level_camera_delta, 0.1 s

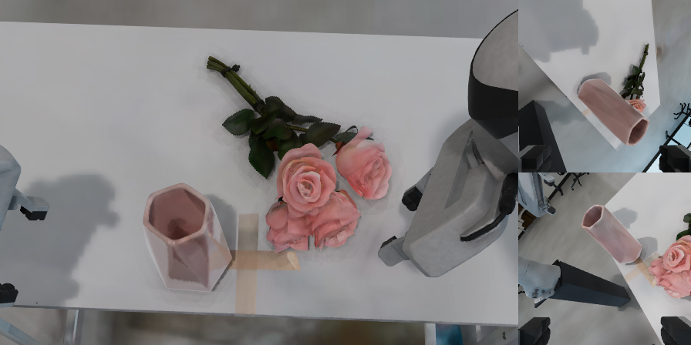R 132 658 203, -64 73 -25, 37 58 73, 78. L -217 663 176, 64 73 23, 39 -57 72, 78. Camera 911, 0 93 36, 100 0 0

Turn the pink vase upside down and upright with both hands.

R480517516508485522500 L507520501491486479500
